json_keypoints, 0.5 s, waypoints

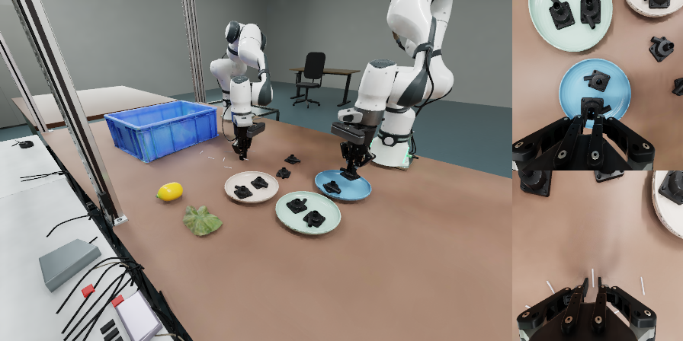R 411 2 13, 0 0 -100, 98 19 0, 25. L 321 479 83, 0 -4 -100, -33 -94 3, 18. Camera 1082 696 479, -64 -59 -49, -67 74 0
{"right": {"points": [411.0, 1.9, 132.6, 388.5, -2.3, 12.6, 432.9, 6.1, 12.5]}, "left": {"points": [321.0, 483.5, 202.9, 314.9, 461.2, 83.6, 327.5, 496.8, 82.3]}}

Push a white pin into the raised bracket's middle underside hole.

{"right": {"points": [411.0, 1.6, 130.6, 388.5, -2.6, 10.7, 432.6, 5.8, 10.5]}, "left": {"points": [323.3, 481.4, 271.5, 339.5, 425.1, 166.3, 344.9, 443.4, 159.3]}}
